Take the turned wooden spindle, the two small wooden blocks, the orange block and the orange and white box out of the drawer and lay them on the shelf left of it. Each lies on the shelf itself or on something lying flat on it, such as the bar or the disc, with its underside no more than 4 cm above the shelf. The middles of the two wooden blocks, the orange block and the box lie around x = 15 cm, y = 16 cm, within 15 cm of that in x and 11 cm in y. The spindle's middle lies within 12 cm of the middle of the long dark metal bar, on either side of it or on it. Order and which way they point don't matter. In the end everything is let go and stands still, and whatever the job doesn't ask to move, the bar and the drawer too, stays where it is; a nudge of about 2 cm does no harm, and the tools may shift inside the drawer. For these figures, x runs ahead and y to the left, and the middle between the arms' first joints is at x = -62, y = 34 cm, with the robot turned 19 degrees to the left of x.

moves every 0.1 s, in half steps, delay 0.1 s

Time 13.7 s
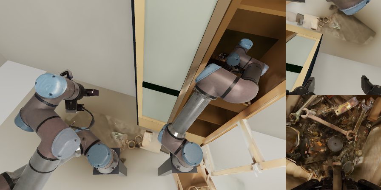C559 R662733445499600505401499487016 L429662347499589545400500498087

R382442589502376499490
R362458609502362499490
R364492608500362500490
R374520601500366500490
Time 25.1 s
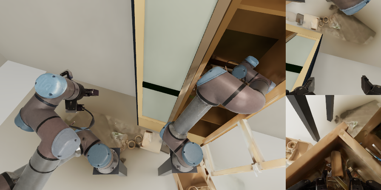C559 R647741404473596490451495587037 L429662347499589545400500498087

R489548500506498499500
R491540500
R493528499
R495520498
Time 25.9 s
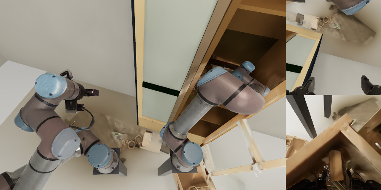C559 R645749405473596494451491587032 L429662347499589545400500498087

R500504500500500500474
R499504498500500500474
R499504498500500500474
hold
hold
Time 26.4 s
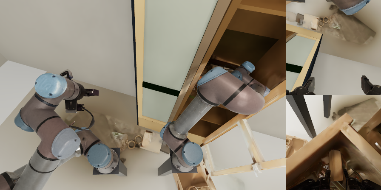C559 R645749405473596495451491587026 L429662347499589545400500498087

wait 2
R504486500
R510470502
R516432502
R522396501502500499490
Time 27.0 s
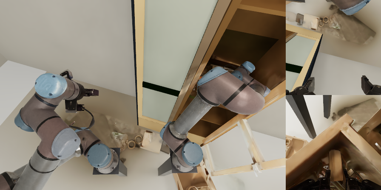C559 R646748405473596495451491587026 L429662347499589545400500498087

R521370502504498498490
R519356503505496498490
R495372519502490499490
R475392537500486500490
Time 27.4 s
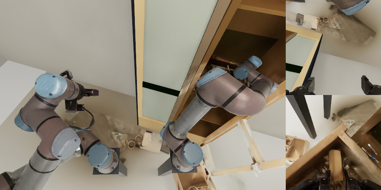C559 R648735405473596495450490586026 L429662347499589545400500498087

R439430570494476501490
R407462598488468503490
R383488621483460505490
R366508638479454507490
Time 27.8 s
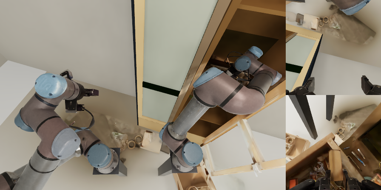C559 R642725412473596492443491582026 L429662347499589545400500498087

R357516646478452505490
R352520650476450506490
R354534639478452505490
R359546626479454507490
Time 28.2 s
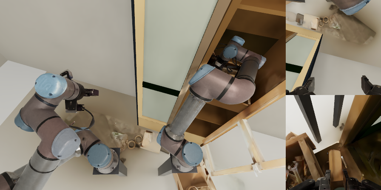C559 R626726430473594478429496570026 L429662347499589545400500498087

R375576588483460505490
R388604554485466505490
R411624515488472503490
R428636490492478501490
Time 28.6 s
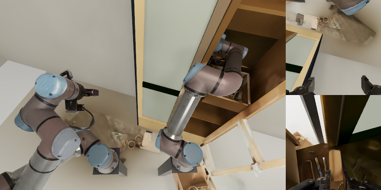C559 R610735442476591467418499557026 L429662347499589545400500498087

R446628476495484502490
R458616470496488502490
R471594474496492502490
R480576478
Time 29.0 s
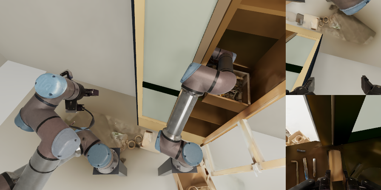C559 R603750440478590462414500550026 L429662347499589545400500498087

R486556484
R491542489
R494528492500500500514
R496518495500500500509
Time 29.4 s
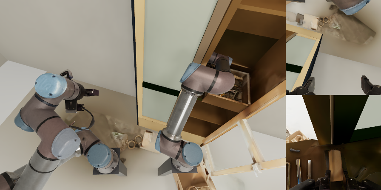C559 R601757438478590461413500549026 L429662347499589545400500498087

R497510497500500500509
R497506499500500500509
R497504499500500500507
R498502501
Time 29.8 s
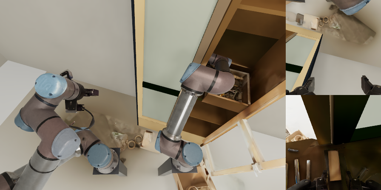C559 R601759437478590462413500549035 L429662347499589545400500498087

hold
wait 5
R505482507
R510466513
R524424516501500497500
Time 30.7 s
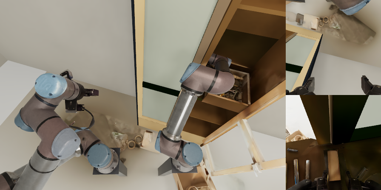C559 R601759437478590461413500549035 L429662347499589545400500498087

R536386517503502497500
R558356507506502493500
R575334497509504492500
R603352466515506489500
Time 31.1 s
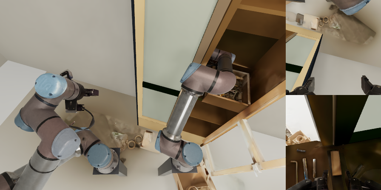C559 R604748439479590462413500550035 L429662347499589545400500498087

R625376436516506486500
R648410404520508485500
R664438382521508482500
R673456367521510482500
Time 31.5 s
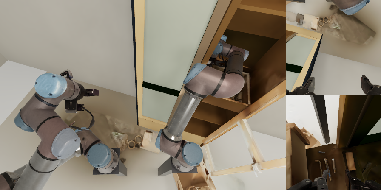C559 R619732433482593469415501552035 L429662347499589545400500498087

R678468358522510481500
R681472355522510481500
R682474352522510481500
R677482356522510481500
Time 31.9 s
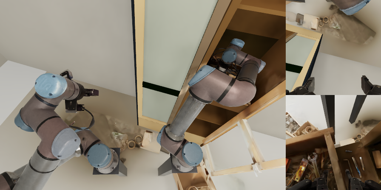C559 R640728417488597478417502556035 L429662347499589545400500498087

R670490360521510482500
R646520381519508483500
R625548401517508484500
R591566429514506487500
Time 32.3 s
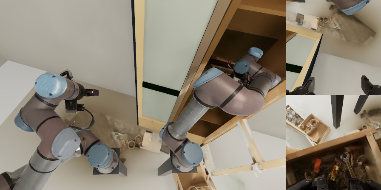C559 R660727401494599487419503559035 L429662347499589545400500498087

R566574451510506489500
R542564471508504492500
R525552482507502495500
R513538490
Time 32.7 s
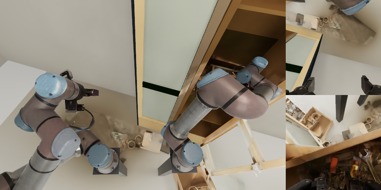C559 R669735395499600492421504561035 L429662347499589545400500498087

R508522492
R505512496
R501508497
R501504497
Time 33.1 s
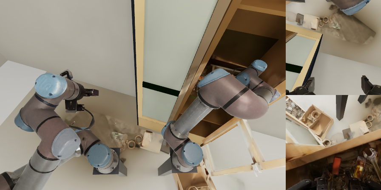C559 R671738394500600493421504561035 L429662347499589545400500498087

hold
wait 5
R500516500
R500534500
R499554498
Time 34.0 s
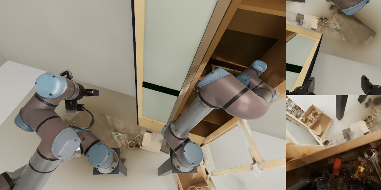C559 R671739394500600494421504561035 L429662347499589545400500498087

R497570497
R498568496
R498564496
R499552498
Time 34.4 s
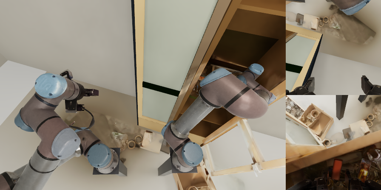C559 R671746393500600494421504561035 L429662347499589545400500498087

R499542498
R499530498
R499518498
R500510500500500500465
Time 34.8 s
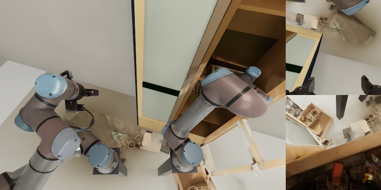C559 R671752393500600494421504561035 L429662347499589545400500498087

R500504500500500500465
R500502500500500500465
hold
R500502500500500500477
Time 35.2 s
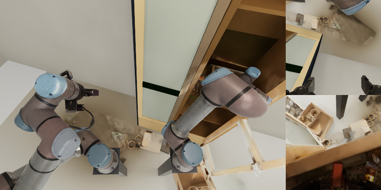C559 R671752393500600494421504561021 L429662347499589545400500498087

R500502500500500500481
R500502500500500500481
R498484501500500500481
R499466503
R494424507499498503490
R491384515499496503490
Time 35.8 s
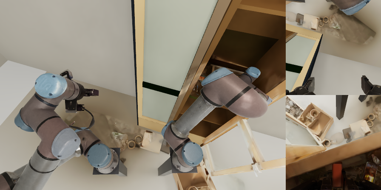C559 R670751393500600493421504561019 L429662347499589545400500498087

R475362528501492506490
R462352538500490509490
R430376564500486511490
R404402586499484513490
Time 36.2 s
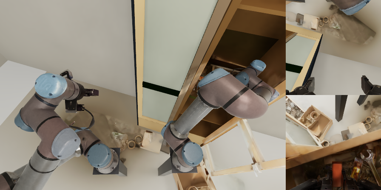C559 R668737396497600493420502559019 L429662347499589545400500498087

R374434610499480518490
R352458626500480520490
R338474637500478520490
R331484642499478522490
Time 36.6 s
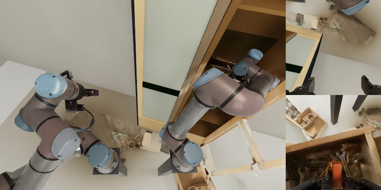C559 R655728408491599492415496553019 L429662347499589545400500498087

R326488646499476522490
R324488647499476522490
R334502639498476521490
R345514629500478520490
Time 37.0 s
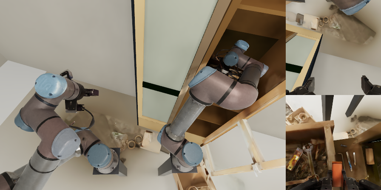C559 R634727425483598491411489545019 L429662347499589545400500498087

R373552604499480518490
R398586580500484515490
R430620550499486513490
R457642527500488511490
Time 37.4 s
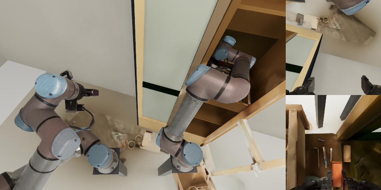C559 R618732438476596489409482537019 L429662347499589545400500498087

R475640513499492507490
R486630502501494506490
R491606500
R492584497
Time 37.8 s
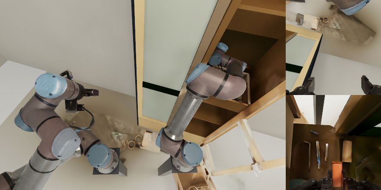C559 R614748441473596488408478534019 L429662347499589545400500498087

R495562498
R495546498
R497530499500498500519
R497518499500498500519
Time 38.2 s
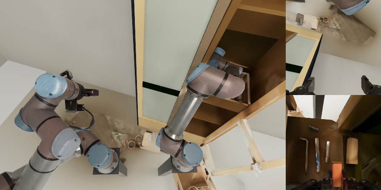C559 R614757441472595488408477533019 L429662347499589545400500498087

R497510499500498500519
R497504499500500500519
R498502501498500501516
hold
